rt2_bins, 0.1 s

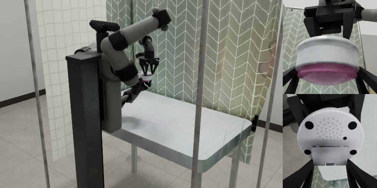R 311 -29 311, -4 -2 -100, 97 -24 -4, 49. L 319 2 272, -4 -64 76, -100 8 2, 79. Camera -1063 -1126 824, 72 60 -34, 64 -77 0

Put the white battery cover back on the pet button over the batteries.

0 128 127 128 128 128 128 129 128 128 128 128 128 128 65
